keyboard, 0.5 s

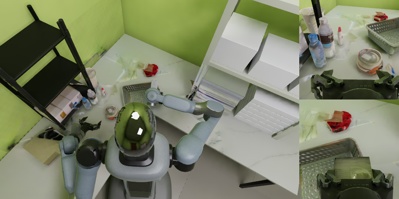R 62 1150 705, 7 82 56, 99 1 -13, 85. L -356 1174 500, 23 59 78, 96 0 -28, 103. Camera 1287, 2 87 49, 100 -2 0

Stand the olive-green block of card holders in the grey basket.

R> a9 f7 w3 x41
